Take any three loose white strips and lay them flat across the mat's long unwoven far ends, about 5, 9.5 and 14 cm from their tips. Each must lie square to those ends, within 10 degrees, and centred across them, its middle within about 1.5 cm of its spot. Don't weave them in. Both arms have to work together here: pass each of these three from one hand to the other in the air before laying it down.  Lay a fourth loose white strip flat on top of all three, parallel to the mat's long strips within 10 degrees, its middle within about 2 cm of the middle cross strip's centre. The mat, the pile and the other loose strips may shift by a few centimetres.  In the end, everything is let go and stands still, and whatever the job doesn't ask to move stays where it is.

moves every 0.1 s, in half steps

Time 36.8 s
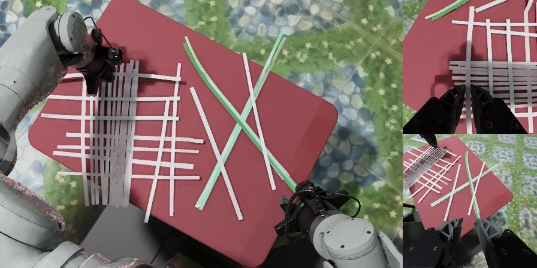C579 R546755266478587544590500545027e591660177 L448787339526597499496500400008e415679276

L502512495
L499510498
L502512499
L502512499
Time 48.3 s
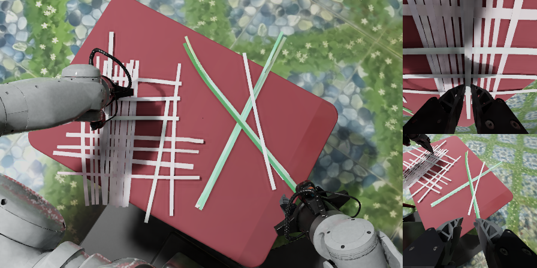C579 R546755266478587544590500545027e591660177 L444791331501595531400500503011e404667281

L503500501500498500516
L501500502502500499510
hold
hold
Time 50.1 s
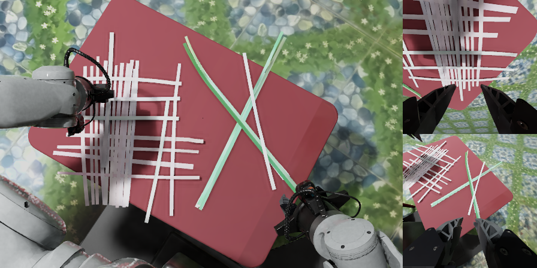C579 R546755266478587544590500545027e591660177 L435772325501595532400500502049e392647283

L441448447
L447454451
L463470464
L475482476
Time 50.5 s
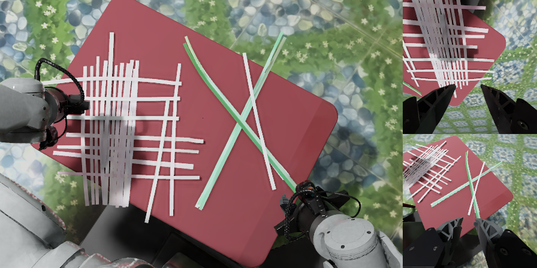C579 R546755266478587544590500545027e591660177 L426764317501595531400500503049e389633285

L490492487
L494496496
hold
hold
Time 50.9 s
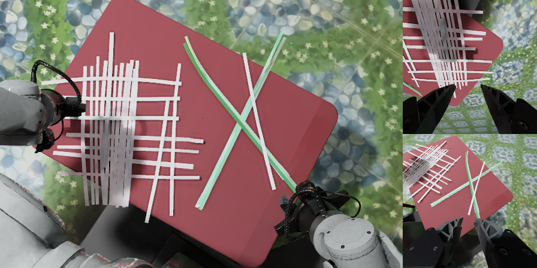C579 R546755266478587544590500545027e591660177 L425764316501595531400500503049e389631285

hold
hold
hold
hold
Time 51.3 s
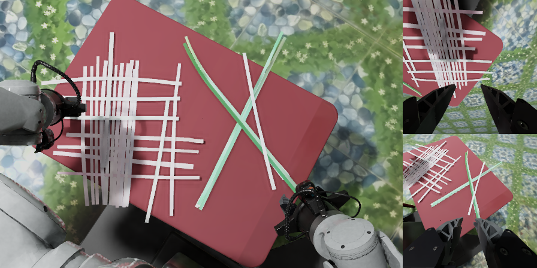C579 R546755266478587544590500545027e591660177 L425764316501595531400500503049e389631285

hold
hold
hold
hold
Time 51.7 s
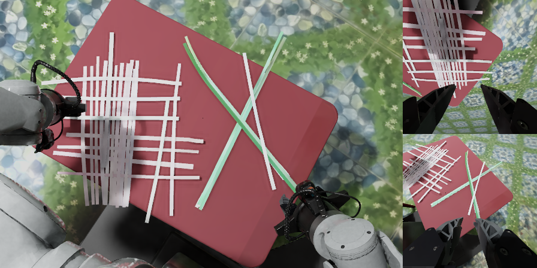C579 R546755266478587544590500545027e591660177 L425764316501595531400500503049e389631285

hold
hold
hold
hold
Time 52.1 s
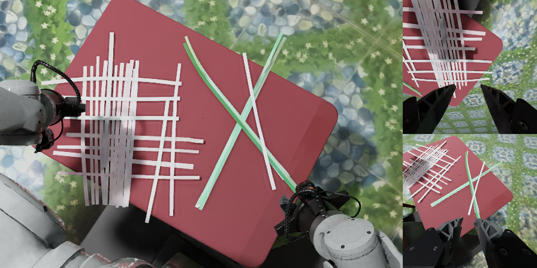C579 R546755266478587544590500545027e591660177 L425764316501595531400500503049e389631285

done
